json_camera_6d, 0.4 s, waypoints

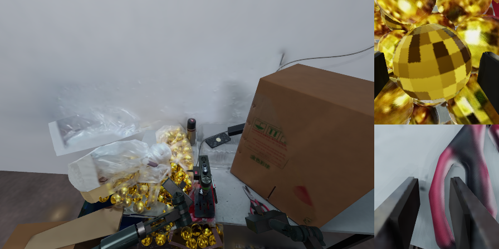R 333 458 816, -12 31 94, 97 -15 17, 22. L -54 340 847, -8 26 96, 74 67 -12, 68. Base. Camera 891, 0 -77 -64
{"right": {"position": [0.333, 0.458, 0.816], "rotation": [-0.191, -0.939, 0.285, 0.975, -0.147, 0.169], "gripper": 0.022}, "left": {"position": [-0.054, 0.340, 0.847], "rotation": [0.672, -0.698, 0.247, 0.736, 0.666, -0.119], "gripper": 0.068}, "base": [0.000, 0.000, 0.000]}

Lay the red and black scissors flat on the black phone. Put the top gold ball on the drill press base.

{"right": {"position": [0.333, 0.459, 0.818], "rotation": [-0.190, -0.940, 0.283, 0.975, -0.146, 0.168], "gripper": 0.015}, "left": {"position": [-0.054, 0.341, 0.847], "rotation": [0.672, -0.697, 0.250, 0.736, 0.665, -0.125], "gripper": 0.060}, "base": [0.000, 0.000, 0.000]}
